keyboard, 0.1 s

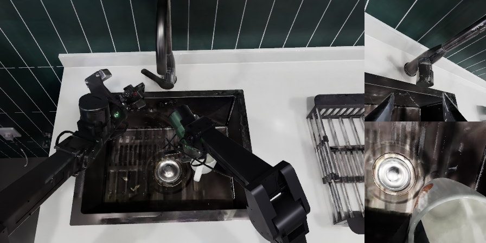R 30 874 343, -3 98 17, 98 0 17, 6. L -125 682 451, 36 34 87, 73 -68 -4, 55. Camera 829, 0 89 46, 100 0 0

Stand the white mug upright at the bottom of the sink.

R> f14 x6
